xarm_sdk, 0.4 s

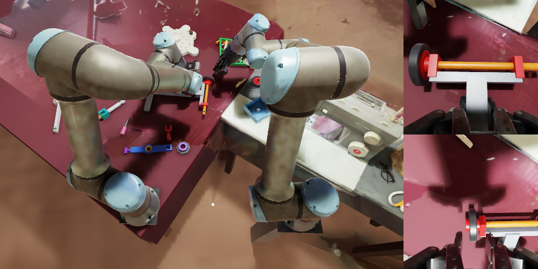R 599 15 97, 1 50 -87, -100 9 3, 35. L 524 117 40, -4 -34 -94, -100 8 2, 29. Camera -198 44 975, 47 3 -88, 3 -100 -1
right.set_servo_cartesian([598.7, 15.0, 96.8, 177.8, 29.8, -96.2])
right.set_gripper_position(335)
left.set_servo_cartesian([524.4, 116.7, 39.6, 178.9, -19.8, -94.3])
left.set_gripper_position(283)

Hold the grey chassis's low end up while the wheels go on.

right.set_servo_cartesian([598.6, 14.4, 106.3, 177.7, 29.8, -96.2])
right.set_gripper_position(537)
left.set_servo_cartesian([524.3, 116.9, 39.6, 178.8, -19.8, -94.3])
left.set_gripper_position(4)
